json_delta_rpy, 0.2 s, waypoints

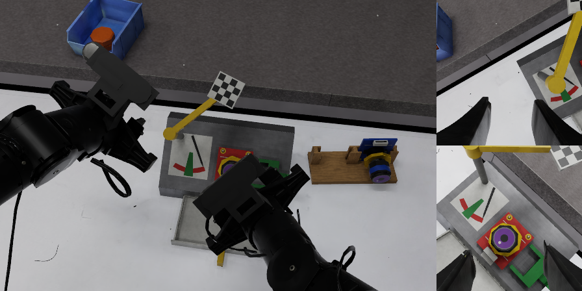R 370 -17 168, 78 39 -49, 61 -66 44, 54. L 409 154 238, 75 -10 -65, -40 -86 -33, 33. Camera 18 -46 758, 57 10 -81, 18 -98 0

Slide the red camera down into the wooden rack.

{"right": {"position": {"x": 10.0, "y": 0.5, "z": -17.2}, "rotation": {"roll": 0.6, "pitch": 0.5, "yaw": -2.1}, "grip": 0.55}, "left": {"position": {"x": 0.1, "y": -0.2, "z": 0.0}, "grip": 0.34}}
